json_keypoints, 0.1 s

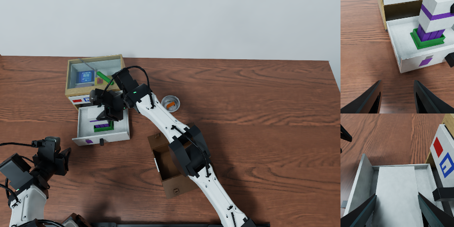R 407 245 118, -14 84 -53, 99 14 -4, 44. L 265 357 101, 80 -11 -59, -12 -99 1, 39. Camera 18 -35 879, 46 1 -89, 2 -100 -1
{"right": {"points": [423.9, 144.3, 180.9, 375.6, 240.4, 118.8, 438.8, 249.4, 116.5]}, "left": {"points": [168.9, 370.2, 172.1, 261.3, 327.9, 101.7, 268.7, 387.0, 101.1]}}

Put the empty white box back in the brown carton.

{"right": {"points": [409.8, 140.0, 218.1, 365.1, 237.2, 156.1, 424.2, 245.7, 155.5]}, "left": {"points": [168.9, 370.2, 172.1, 261.3, 327.7, 101.7, 268.8, 387.1, 101.2]}}
